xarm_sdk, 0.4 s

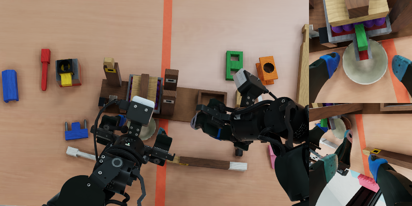R 240 -84 118, 12 59 -80, -18 -78 -60, 38. L 257 37 36, 61 -18 -77, -30 -95 -2, 70. Camera 44 4 914, 29 1 -96, 3 -100 0
right.set_servo_cartesian([239.5, -83.7, 117.7, -143.0, 0.5, -12.5])
right.set_gripper_position(350)
left.set_servo_cartesian([256.8, 36.5, 36.5, -178.7, -39.7, -18.5])
left.set_gripper_position(647)

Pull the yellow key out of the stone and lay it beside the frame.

right.set_servo_cartesian([239.4, -83.5, 117.9, -143.0, 0.5, -12.5])
right.set_gripper_position(347)
left.set_servo_cartesian([250.6, 73.8, 75.9, -176.7, -47.7, -12.5])
left.set_gripper_position(459)
